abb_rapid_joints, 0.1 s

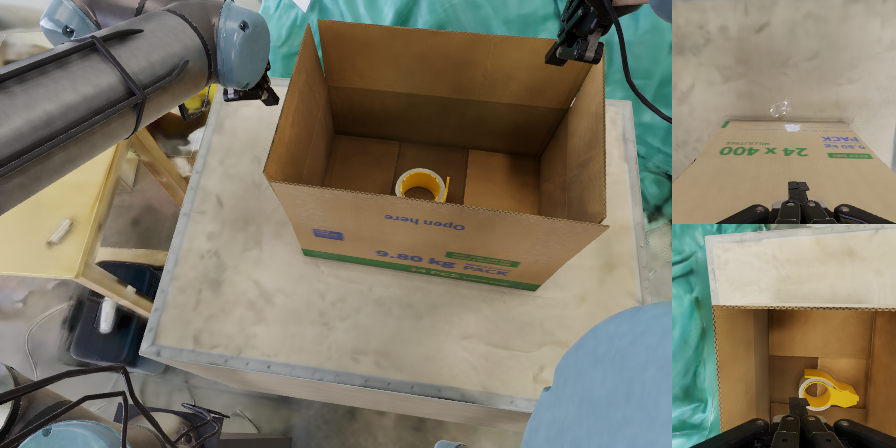R joints 79 -84 98 -109 -81 -98, 567 -210 384, 10 14 -98, -99 6 -9, 0. L joints 74 -79 107 -122 -107 77, 538 186 300, -1 -30 -95, 100 -5 0, 1. Camera 86 -29 889, 39 13 -91, 14 -99 -8
T_ROB_R: MoveAbsJ [78.8,-84.2,98.5,-108.6,-80.6,-97.6], vmax, fine, tool0;
T_ROB_R: g_MoveTo 0.5;
T_ROB_L: MoveAbsJ [74.3,-79.0,107.0,-121.8,-107.4,77.0], vmax, fine, tool0;
T_ROB_L: g_MoveTo 0.5;

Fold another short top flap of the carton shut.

T_ROB_R: MoveAbsJ [63.7,-87.0,101.5,-99.1,-74.7,-114.1], vmax, fine, tool0;
T_ROB_R: g_MoveTo 0.4;
T_ROB_L: g_MoveTo 0.0;
